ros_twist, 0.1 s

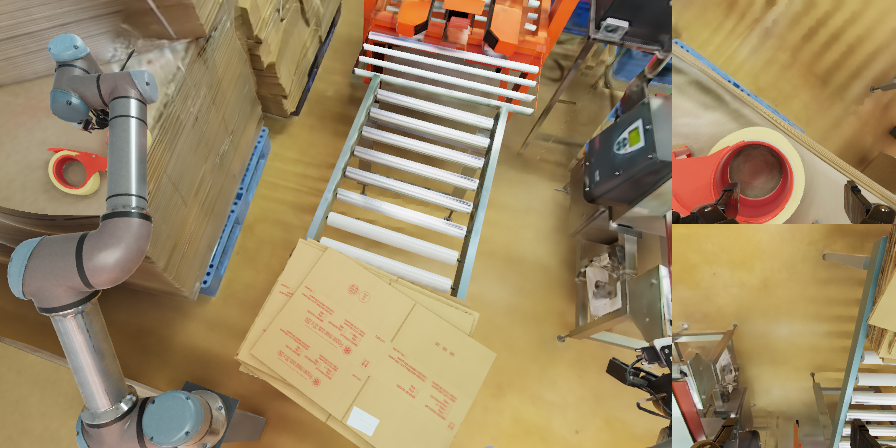R 374 -468 1268, 47 0 -88, 1 100 0, 88. L 632 866 1131, 0 0 -100, -75 -66 0, 84. Camera 83 41 2126, 42 14 -90, 32 -95 0

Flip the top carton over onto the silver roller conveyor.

right_twist: {linear: {x: 0.000, y: 0.000, z: 0.000}, angular: {x: 0.00, y: 0.00, z: 0.00}}
right_gripper: {position: 0.088}
left_twist: {linear: {x: 0.000, y: 0.000, z: 0.000}, angular: {x: 0.00, y: 0.00, z: 0.00}}
left_gripper: {position: 0.088}
